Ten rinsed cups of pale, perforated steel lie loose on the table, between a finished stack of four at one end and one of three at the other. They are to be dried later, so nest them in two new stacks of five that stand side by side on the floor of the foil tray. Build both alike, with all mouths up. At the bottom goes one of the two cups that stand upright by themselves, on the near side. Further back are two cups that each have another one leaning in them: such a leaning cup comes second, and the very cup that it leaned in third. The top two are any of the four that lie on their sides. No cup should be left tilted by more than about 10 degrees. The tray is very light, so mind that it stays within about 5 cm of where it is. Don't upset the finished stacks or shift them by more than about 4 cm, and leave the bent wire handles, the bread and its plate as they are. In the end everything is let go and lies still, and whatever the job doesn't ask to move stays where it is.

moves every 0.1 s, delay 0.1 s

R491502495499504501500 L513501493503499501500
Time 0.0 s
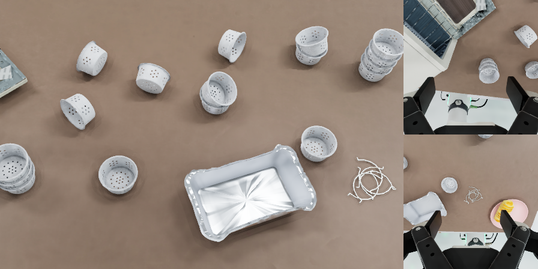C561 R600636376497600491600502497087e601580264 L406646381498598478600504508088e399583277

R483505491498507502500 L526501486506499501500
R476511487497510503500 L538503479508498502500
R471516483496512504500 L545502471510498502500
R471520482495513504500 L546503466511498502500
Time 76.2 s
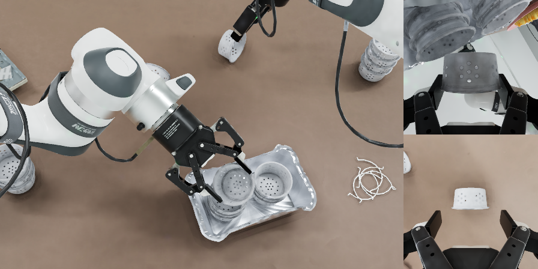C561 R534699424467594498555522580088e592613313 L528688327574536444567450556068e406594300

L499498499
L499499498
L498499498
L498499498
L498499499
L498499499
L498499498
L498499498
L498500498
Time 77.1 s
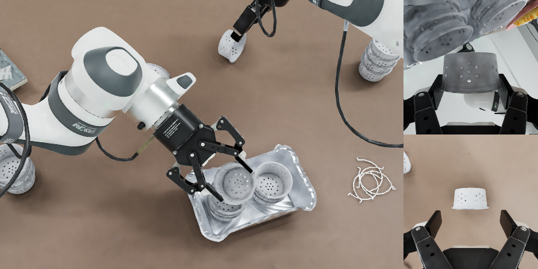C561 R534699424467594498555522580088e592613313 L528688328574537444566450555068e406594300

L498501498
L498502498
L498502498
hold
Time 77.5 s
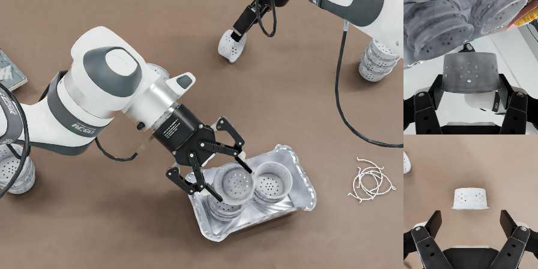C561 R534699424467594498555522580088e592613313 L528688327574537444567450555068e406594299

hold
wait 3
R500505499 L498505503
R499511498500499500500 L497510504501499498490
R498515498 L496512501
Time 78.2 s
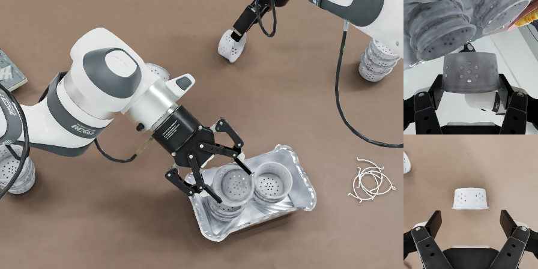C561 R534699424467594498555522580088e592613313 L527688327574537444567450555068e406594299

R498519497 L496512498
R498521496 L496510495
R498521495 L495508494
R498519494 L494506494
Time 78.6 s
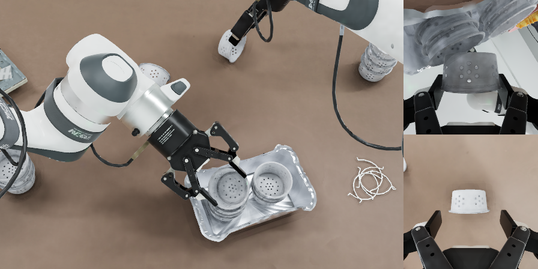C561 R533703424467594498555522580088e591615314 L526691326575537445566449555068e406594299

R499518494 L493505493
R499516494 L496504496494497504490
R499516494 L499503498488495508490
R499515494 L502503500483492512490
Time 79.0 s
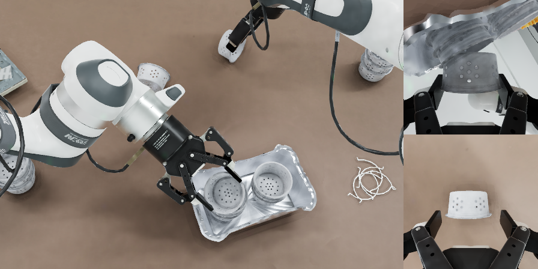C561 R532708424467594498555522580088e591616315 L524693325575536445566452558068e406594299

R499515495 L503504502480491514490
R500513495 L504506503479491515490
R500512495 L505507503478491515490
R500509496 L507508503478491515490
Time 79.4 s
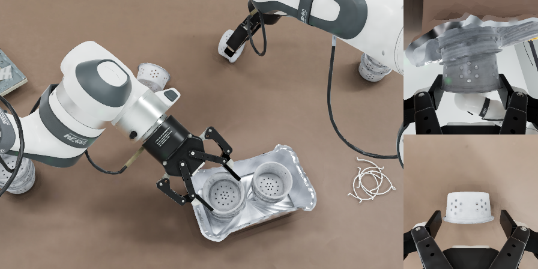C561 R532711423467594498555522581088e591616315 L524693325575536445565473571068e406594299

R501506496 L508509503478491514490
R501504496 L510508505484494510490
R501503496 L512506507490497506490
R501503496 L514506509494499503490
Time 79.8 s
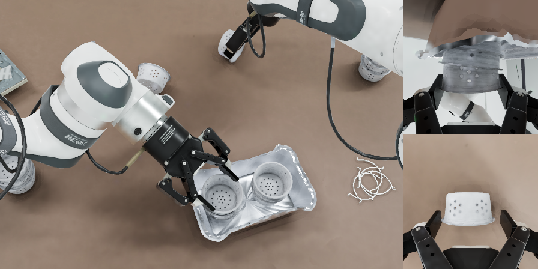C561 R532712423467594498555522581088e591617315 L524695326575537445561494579068e406594299

R501503496 L513506508496500501490
R501503496 L511507507497500500490
R501502497 L509507505
R501500498 L508507504
